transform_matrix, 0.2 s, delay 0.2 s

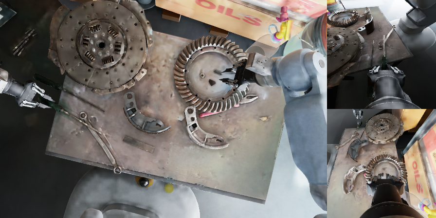R 566 -179 119, 2 43 -90, 100 -5 -1, 21. L 338 383 23, -16 -55 -82, -96 28 1, 22. Camera 362 -36 995, 6 2 -100, 25 -97 -1
right matrix: 0.044 0.999 0.015 0.566 0.901 -0.046 0.431 -0.179 0.431 -0.005 -0.902 0.119; gripper: 0.021
left matrix: -0.223 -0.961 -0.164 0.338 -0.786 0.276 -0.552 0.383 0.576 0.006 -0.817 0.023; gripper: 0.022

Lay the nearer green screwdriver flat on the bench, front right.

right matrix: 0.046 0.999 0.015 0.566 0.901 -0.048 0.431 -0.179 0.431 -0.006 -0.902 0.119; gripper: 0.023
left matrix: -0.225 -0.961 -0.163 0.338 -0.786 0.277 -0.553 0.372 0.576 0.004 -0.817 0.078; gripper: 0.000
